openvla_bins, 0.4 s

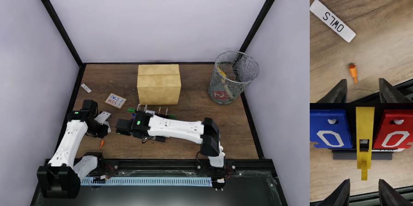R -35 137 836, 9 15 98, 98 15 -11, 33. L -276 157 902, 13 41 90, 92 29 -26, 35. Camera 959, -1 -52 -86

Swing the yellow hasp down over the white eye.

128 128 128 128 128 128 86 121 142 141 110 115 126 94
